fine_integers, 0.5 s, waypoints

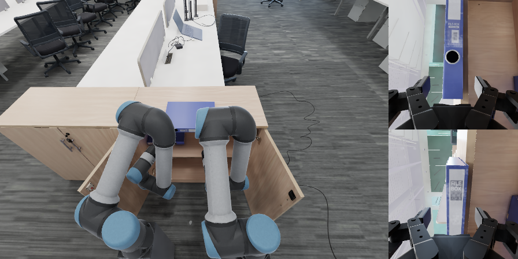R 493 -57 435, 99 14 -3, -2 -2 -100, 65. L 498 170 430, 90 -43 -2, -3 -1 -100, 64. Camera -126 -38 1229, 64 4 -76, 3 -100 -3
49300,-5703,43504,-13038,11130,-10987,6523,49832,17002,43027,-9980,15370,-15328,6433

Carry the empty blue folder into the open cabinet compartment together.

49520,-5606,42793,-12725,11004,-10998,6540,50021,16926,42911,-9647,15325,-15360,6427
